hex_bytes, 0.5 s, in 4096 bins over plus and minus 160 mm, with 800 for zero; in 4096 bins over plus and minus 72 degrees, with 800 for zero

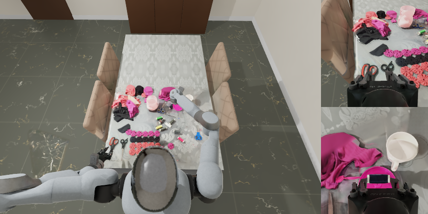R 163 1279 794, 19 93 32, 86 0 -51, 57. L -354 1174 365, 14 67 73, 98 0 -18, 33. Camera 1306, 0 86 51, 100 0 0

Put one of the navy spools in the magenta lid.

7E37F684C7F78067FD49E800800800800800800A9D
